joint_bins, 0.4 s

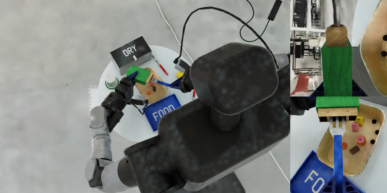R joints -18 -56 53 -127 -32 39 -54, 273 -48 151, 37 61 -70, 59 -74 -33, 12. L joints -14 32 -30 -71 -48 -38 104, 396 61 123, 44 -85 -30, -30 17 -94, 24. Camera -32 246 1377, 25 -13 -96, -47 -89 0

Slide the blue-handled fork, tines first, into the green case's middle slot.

123 133 129 133 126 130 127 0 128 128 128 128 128 128 128 1
